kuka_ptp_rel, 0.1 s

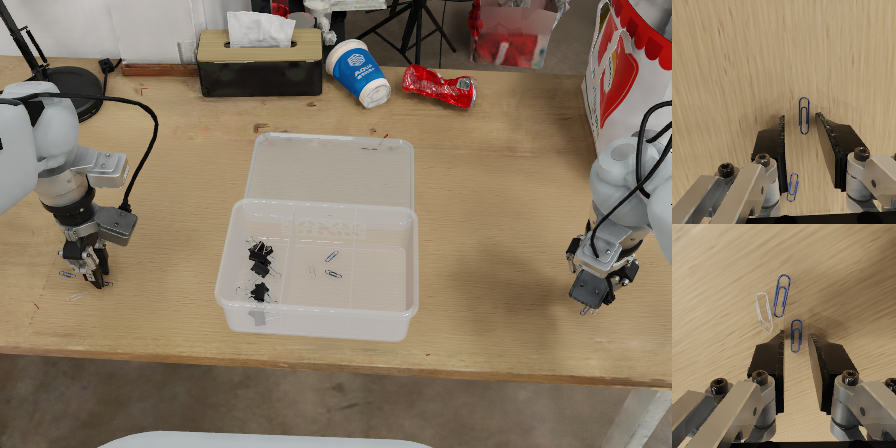R joints 34 47 -84 64 -16 31 -61, 640 -379 12, 22 -14 -97, 53 85 0, 18. L joints -44 -65 123 -47 -55 -2 65, 630 344 12, 0 0 -100, -100 5 0, 20. Camera 8 -15 865, 66 1 -75, 4 -100 1

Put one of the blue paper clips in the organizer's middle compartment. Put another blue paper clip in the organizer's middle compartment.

R: PTP_REL {A1 -0.06, A2 0.01, A3 -0.01, A4 -0.05, A5 -0.02, A6 -0.02, A7 0.04}
R: GRIP(15.6)
L: PTP_REL {A1 0.11, A2 -0.02, A3 0.00, A4 0.03, A5 0.02, A6 0.02, A7 -0.08}
L: GRIP(16.6)
